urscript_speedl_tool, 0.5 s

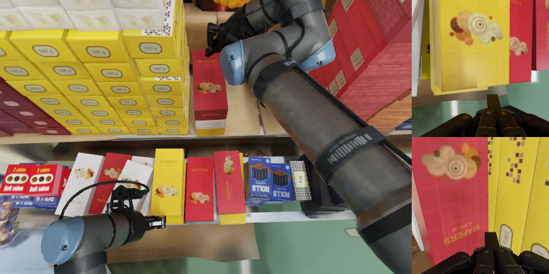R 15 496 480, -60 79 17, -80 -60 -3, 1. L -123 719 36, 44 88 16, 89 -45 0, 0. Camera 751, 1 92 39, 100 -1 0

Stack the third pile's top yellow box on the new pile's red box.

speedl(in_tool([0.000, 0.000, 0.000, 0.00, 0.00, 0.00]), a=5) # right
rq_move(255) # right
speedl(in_tool([0.001, 0.000, 0.000, 0.00, 0.00, 0.00]), a=5) # left
rq_move(255) # left
